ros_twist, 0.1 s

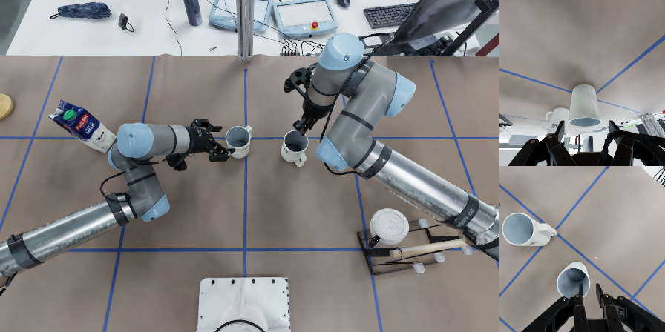R 564 -202 135, 0 0 -100, 64 -76 0, 30. L 537 51 111, 35 -63 -69, 87 49 0, 88. Camera 192 -13 795, 35 -1 -94, -1 -100 1

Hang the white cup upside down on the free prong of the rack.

right_twist: {linear: {x: -0.002, y: 0.000, z: -0.058}, angular: {x: 0.00, y: 0.00, z: 0.00}}
right_gripper: {position: 0.030}
left_twist: {linear: {x: 0.000, y: 0.000, z: 0.000}, angular: {x: 0.00, y: 0.00, z: 0.00}}
left_gripper: {position: 0.088}
